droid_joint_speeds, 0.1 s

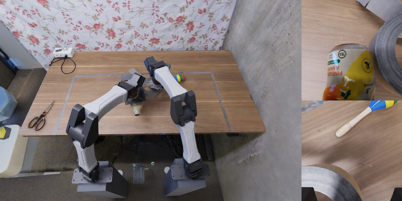R joints 22 128 121 -66 19 44, 450 -99 106, 37 -19 -91, -42 -91 2, 31. L joints -33 108 87 -41 -17 -39, 376 29 105, 54 0 -84, 15 -98 10, 62. Camera -139 -34 899, 55 -3 -84, -4 -100 1

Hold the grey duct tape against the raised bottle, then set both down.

[0.01, 0.01, 0.02, -0.01, 0.01, 0.00, 1.00, 0.01, 0.00, 0.00, 0.00, 0.00, 0.00, 0.70]
